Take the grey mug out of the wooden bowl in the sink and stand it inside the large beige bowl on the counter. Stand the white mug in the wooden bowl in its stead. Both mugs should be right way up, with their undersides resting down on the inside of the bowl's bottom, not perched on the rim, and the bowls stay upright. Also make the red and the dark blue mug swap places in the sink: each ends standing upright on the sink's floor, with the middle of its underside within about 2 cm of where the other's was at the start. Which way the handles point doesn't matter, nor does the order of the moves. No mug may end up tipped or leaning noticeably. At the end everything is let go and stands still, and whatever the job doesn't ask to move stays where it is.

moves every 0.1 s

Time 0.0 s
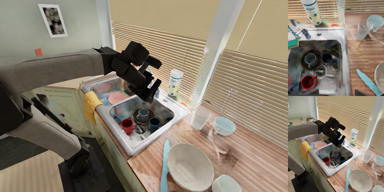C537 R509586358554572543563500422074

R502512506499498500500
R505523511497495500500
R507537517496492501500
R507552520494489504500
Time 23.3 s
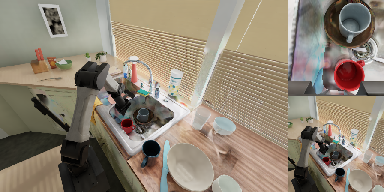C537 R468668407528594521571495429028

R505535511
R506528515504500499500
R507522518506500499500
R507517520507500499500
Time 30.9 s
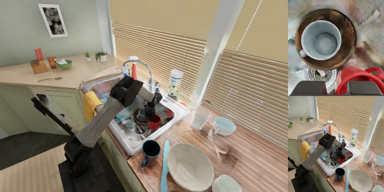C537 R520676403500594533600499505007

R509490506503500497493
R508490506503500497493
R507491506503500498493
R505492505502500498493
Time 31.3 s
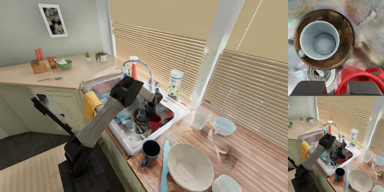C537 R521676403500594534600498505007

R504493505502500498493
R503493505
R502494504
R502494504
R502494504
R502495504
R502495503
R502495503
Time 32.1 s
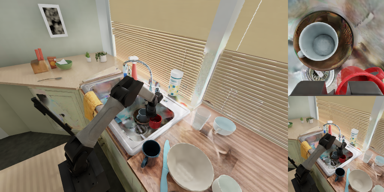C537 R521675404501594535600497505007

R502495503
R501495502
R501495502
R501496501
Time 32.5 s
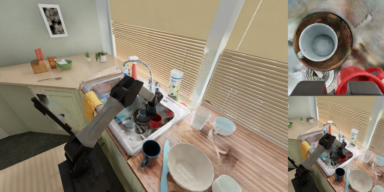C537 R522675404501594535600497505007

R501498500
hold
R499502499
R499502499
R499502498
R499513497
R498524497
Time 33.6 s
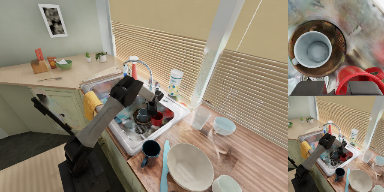C537 R525674408506591541600492504007

R486552484494500505493
R486549484494500505493
R488544485495500504493
R489542487496500504493
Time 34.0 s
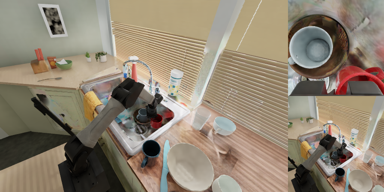C537 R525679407505591540600492504007

R489542486495500504493
R487544485494500505493
R487544485494500505493
R488543486495500505493
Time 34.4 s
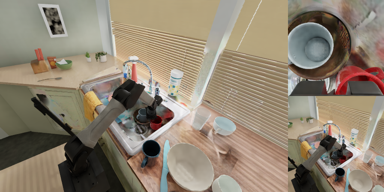C537 R524683406505592539600493504007

R490538488496500504493
R491533490496500503493
R492529491497500503493
R492529491496500503493
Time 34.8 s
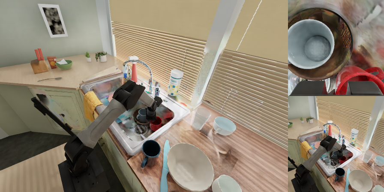C537 R524685406504592539600493504007

R492529490496500503493
R491529489496500503493
R491527488496500504493
R492520489496500503493
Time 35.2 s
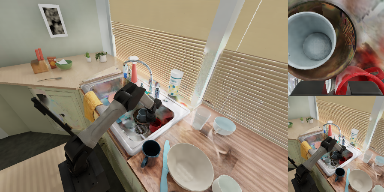C537 R523690405503593538600495505007

R494511494498500502493
R496506496
R496506495
R496506495
R496506496
R496506496
R496505496
R497505496
R496505496
R496505496
R497505496
R497505496
R497503497
R498501498
R498501498498500501521
R498501498498500501521
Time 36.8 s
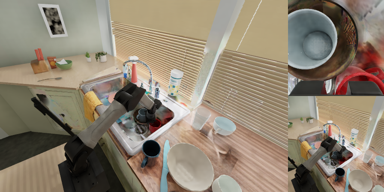C537 R522692404503593537600495505019

R499501498499500501519
R501496500
R503490503
R503490503
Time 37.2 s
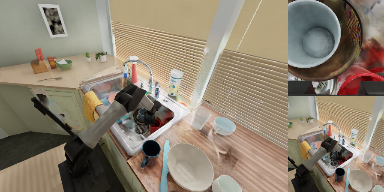C537 R521694403502593536600496505028

R503490503
R502490503
R502477504
R502464504
R502445500501502500500
R503430497503504499500
R497436499506511499500
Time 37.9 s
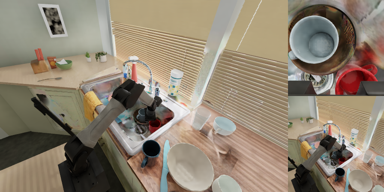C537 R522681404503593537600495504028

R492452499507518500500
R487473500508524502500
R486486503509527501500
R488488507511528498500
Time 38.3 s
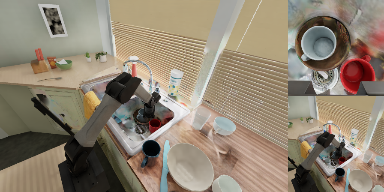C537 R517673401507591540599499484028

R491482514513529495500
R496475521515529492500
R501471524517530491500
R502472523517530490500
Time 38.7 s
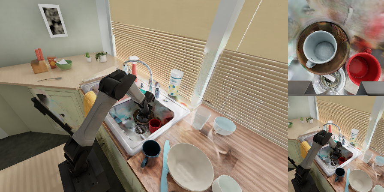C537 R511671403520588543592498461028

R500475520516531490500
R498477518515531490506
R496478517515531490506
R496478516514529490500
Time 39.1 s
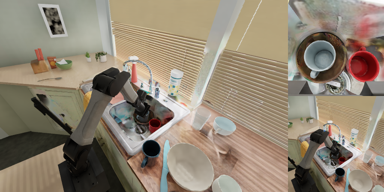C537 R507669407537583542579495439034

R499478515513527490500
R503480512512521491500
R503481509510518492500
R503483507509516493500
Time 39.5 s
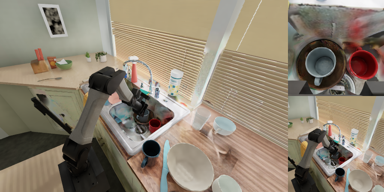C537 R505668410549578539568494427034

R500484507508515494500
R499485507508511495500
R500489507507510495500
R502491508507510495500
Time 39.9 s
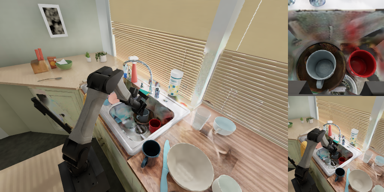C537 R504667411555575537561494421034

R503493507507509496500
R502493506506507497500
R502494506505505497500
R503495505505504497500
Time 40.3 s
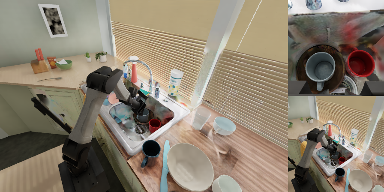C537 R504666411558573535557494418034

R502495505504503498500
R502495505504503498500
R501496504503502498500
R500497503503501499500
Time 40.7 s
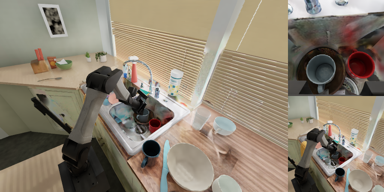C537 R505665413560571536555496416034

R500499501
hold
R499502497
R499502496
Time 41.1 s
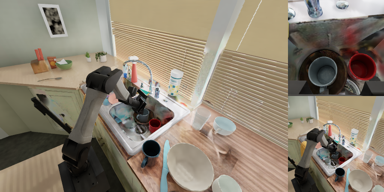C537 R505664414561570537554497416034

R499502496
R500501497
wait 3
R508503506
R516506512
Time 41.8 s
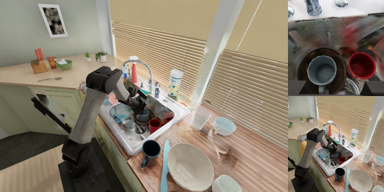C537 R505665414561570537554497416034

R523513518
R528522521
R523533512496499502500
R515538506494497503500
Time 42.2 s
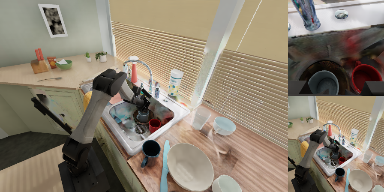C537 R513666421564567538551500414034

R508538503494496503500
R506535504495496503500
R504526504496496502500
R505524504496497502500
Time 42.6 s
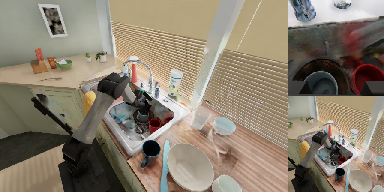C537 R516674422563569536552498415034

R505522504497497502500
R505523504497497502500
R504523500497497502500
R503523499497497502500
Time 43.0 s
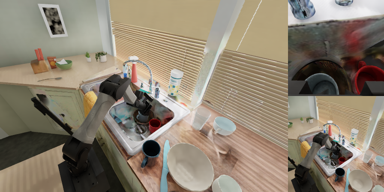C537 R517677422563569536552497415034

R503522501497497502500
R504520504498497502500
R504519505498496502500
R503518503498496502500
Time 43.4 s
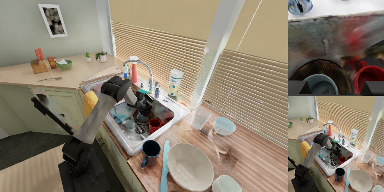C537 R518679423563569536552497414034

R502516501498497502500
R501515500498497502500
R501514500498497502500
R501513501498497502500
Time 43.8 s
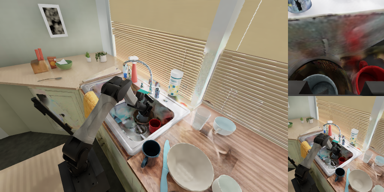C537 R518680423563569536552497415034

R501513501498497501500
R500512499498497501500
R499508498
R500503500
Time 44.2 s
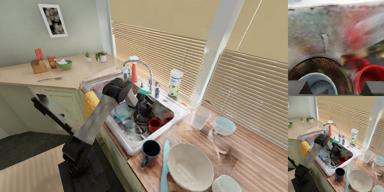C537 R518684423561571536554496416034

hold
R501499501
hold
hold
hold
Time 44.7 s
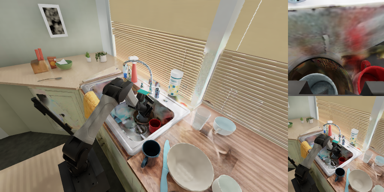C537 R518683423561571536555496416034

R500500500500501500466
R500500500500501500466
R500500500500501500480
R500500499500501500492
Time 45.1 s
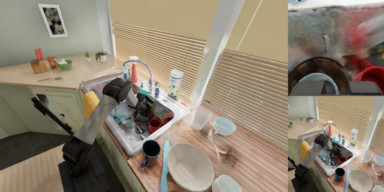C537 R518683423560571537555497417008

R500501499500501500492
R500500499500501500492
R502493503
R504486508
R504470507
R503455505
R496436496
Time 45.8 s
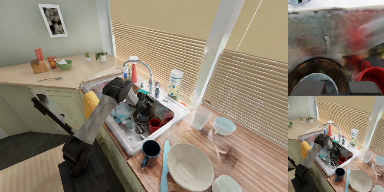C537 R518682423559573535555495417007

R491416489502502499493
R494421495504502498493
R498413498508504497494
R499411494509506496494
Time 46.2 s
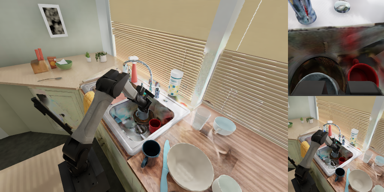C537 R515666418558574533555494416006

R496430490506505497494
R498428482505506498494
R502426476505507498494
R503422461504508498494
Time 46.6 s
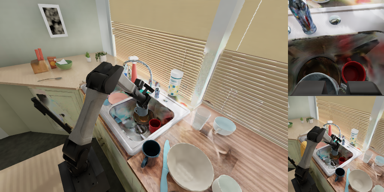C537 R513651412558575531553494415006

R506434470505508497494
R511433467507508497494
R512437462506509498494
R511436448505509499494
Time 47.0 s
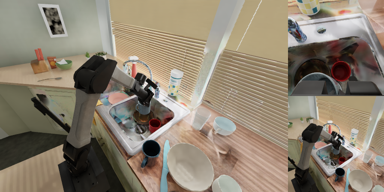C537 R517636401561574527546495411006

R515435442505509499494
R517436442506508499494
R515445450506506499494
R510456457505503499494
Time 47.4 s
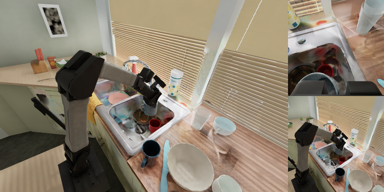C537 R525621382565573521534497406006

R506464461503502500494
R499474474
R501473474503499500494
R505470471504500499494
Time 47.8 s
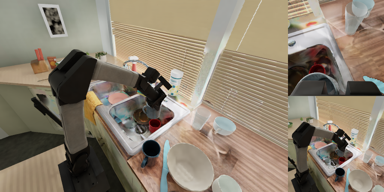C537 R528618373563576518531497405006

R509466464505501498494
R507467471505501497494
R507469472505500497494
R506472472504499497494
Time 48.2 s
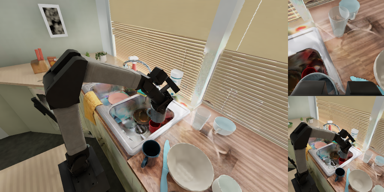C537 R533613361563576515525498403006

R508471468504499498494
R506472474504500497494
R508470473505500496494
R510468474505499495494
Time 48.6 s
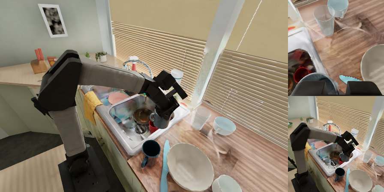C537 R537613350561578512521498402006

R514466471506499495494
R512466478505499494494
R515464477505499493494
R517463478506499492494
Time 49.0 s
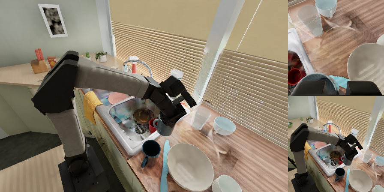C537 R540612340559580509517499401006

R520463475506499492494
R517465480505499492494
R518469478504499492494
R519474478504498493494
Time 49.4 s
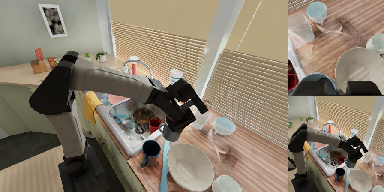C537 R546609329561578509513501401006

R521478474504498494494
R519480480504498495494
R520486479503498495494
R520490479503497495494
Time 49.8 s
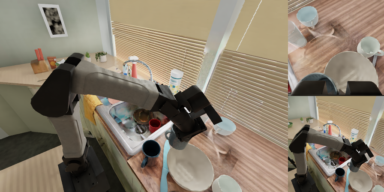C537 R551608319562578508509502400006

R523492475503498495494
R520488481503498494494
R523490481502498493494
R524491484503497492494
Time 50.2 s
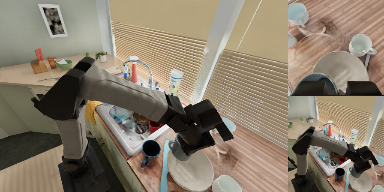C537 R554613309559581507507503400006

R527493485503497491494
R526496487503497491494
R525494491502498489494
R524490496502497488494
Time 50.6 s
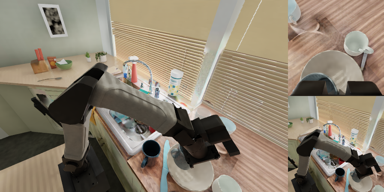C537 R556619303556582507505504400006

R523488500502497488494
R520488501502497489494
R516490501502497490494
R514492502502497491494
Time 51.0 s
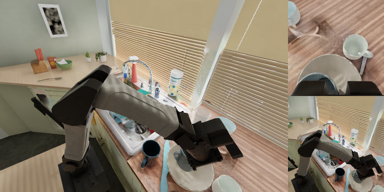C537 R559620302559580507506505400006

R512493503502498491494
R511496503502498492494
R509499503502498493494
R508498503502498494494
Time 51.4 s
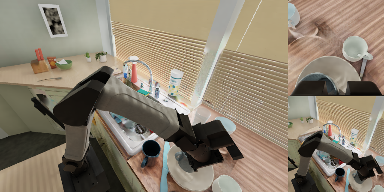C537 R561622302560579507506505400006

R507495504502498493494
R507492504502498493494
R508490504502498493494
R508489504502498493494
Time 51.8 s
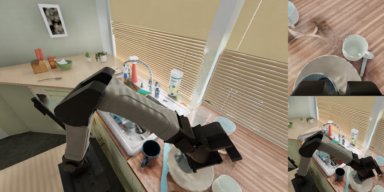C537 R561623302560580507506505400006

R508489504502498493494
R507490503501498494494
R505490502501498495494
R504490501500499496494
